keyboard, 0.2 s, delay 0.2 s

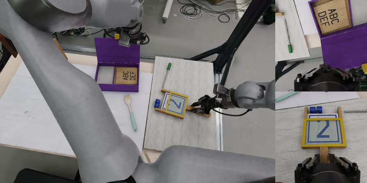R 269 852 351, -50 85 16, 32 1 95, 22. L 4 666 613, 12 92 37, -95 0 31, 0. Camera 872, 0 88 47, 100 0 0

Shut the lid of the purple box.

R> x22 L> a10 r8 w16 i1
